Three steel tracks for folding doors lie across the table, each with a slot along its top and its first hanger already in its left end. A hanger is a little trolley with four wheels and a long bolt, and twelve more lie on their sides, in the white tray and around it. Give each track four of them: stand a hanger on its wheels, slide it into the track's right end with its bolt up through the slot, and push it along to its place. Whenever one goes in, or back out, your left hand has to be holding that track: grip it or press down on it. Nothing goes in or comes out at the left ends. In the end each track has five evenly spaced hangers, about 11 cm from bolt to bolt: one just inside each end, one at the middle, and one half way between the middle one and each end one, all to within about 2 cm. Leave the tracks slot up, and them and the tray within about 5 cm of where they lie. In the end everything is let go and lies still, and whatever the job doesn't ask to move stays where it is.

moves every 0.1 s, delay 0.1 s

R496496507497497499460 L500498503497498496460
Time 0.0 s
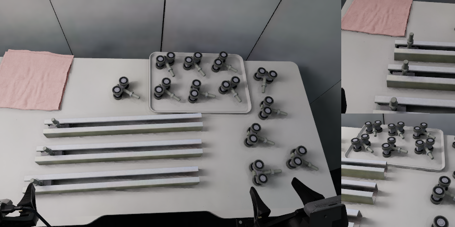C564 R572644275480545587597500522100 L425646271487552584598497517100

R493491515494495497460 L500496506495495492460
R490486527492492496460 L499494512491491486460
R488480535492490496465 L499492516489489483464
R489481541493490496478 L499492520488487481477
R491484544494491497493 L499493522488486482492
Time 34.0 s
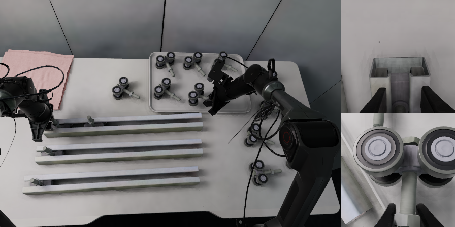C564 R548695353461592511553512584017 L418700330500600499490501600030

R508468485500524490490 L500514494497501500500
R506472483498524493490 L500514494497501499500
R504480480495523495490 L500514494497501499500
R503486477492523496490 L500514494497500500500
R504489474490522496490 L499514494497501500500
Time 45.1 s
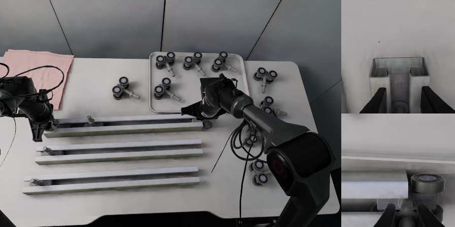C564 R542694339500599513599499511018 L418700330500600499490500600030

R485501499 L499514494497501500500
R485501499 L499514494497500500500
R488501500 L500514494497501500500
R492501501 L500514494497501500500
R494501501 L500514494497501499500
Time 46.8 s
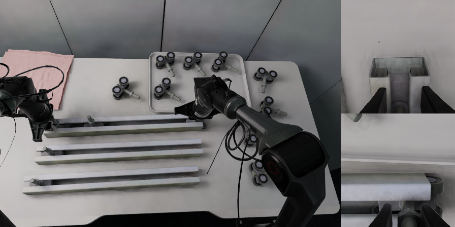C564 R536693340498599516599501510031 L418700330500600499490500600030

R469504493502500499491 L500514494497501500500
R462506491502500499500 L500514494497501499500
R460509490502500499500 L500514494497501499500
R461511490501501498500 L500514494497500500500
R461512490501501498500 L499514494497501500500
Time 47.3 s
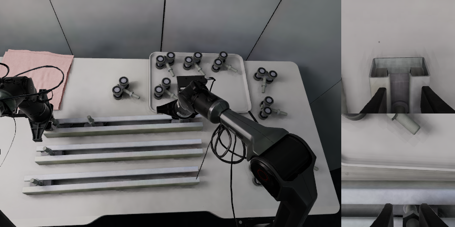C564 R519691340496597524599502511022 L418700330500600500490500600030

R462512490501501497500 L499514494497501500500
R463512490501501497500 L500514494497501500500
R464512490501501496500 L500514494497500500500
R465512489501501496500 L500514494497500499500
R465512489501501496500 L500514494496501499500
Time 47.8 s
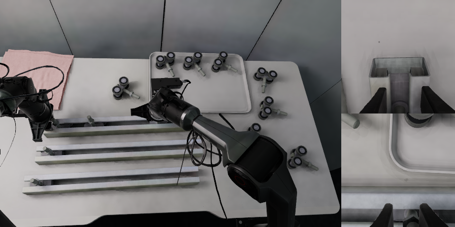C564 R500691339494595531599502511022 L418700330500600500490500600030

R465513489501501496500 L500514494497501500500
R468513490501501496500 L499514494497501500500
R472513490501501495500 L499514494496500500500
R479513492501501495500 L500514494497501500500
R484513492500502495500 L500514494497501499500
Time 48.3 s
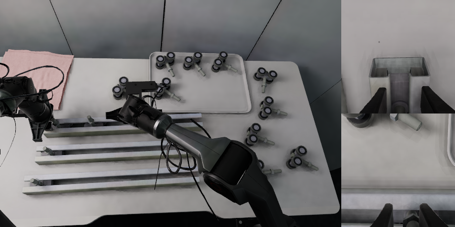C564 R484691337494593537599502511022 L418700330500600500490500600030

R490513493499502495500 L500514494497501499500
R493514494499501495500 L500514494497500500500
R497513494499501495500 L499514494496501500500
R499512494499501495500 L499514494496501500500
R503503491498501496500 L500514494497501500500
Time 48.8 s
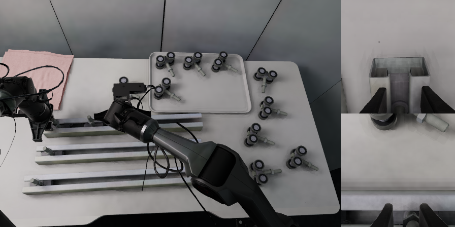C564 R477690336494592540599502510022 L418700330500600500490500600030

R506494489499501497500 L500514494497500500500
R509483488499499498500 L500514494497501499500
R511472488500498499500 L500514494497501499500
R521476498501493499507 L500514494497501500500
R531485508501488498507 L499514494496501500500
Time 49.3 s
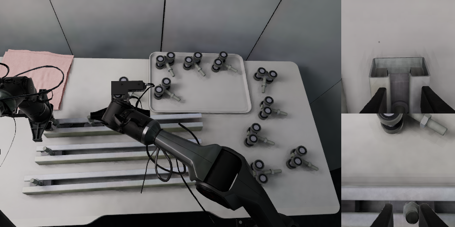C564 R477680334490590542599505513025 L418700330500600500490500600030

R538496516502484498500 L499514494496500500500
R543501522503483498500 L500514494497501500500
R545505521502482499500 L500514494497501500500
R544507519501480500500 L500514494497501499500
R543509519501480501500 L500514494497501499500
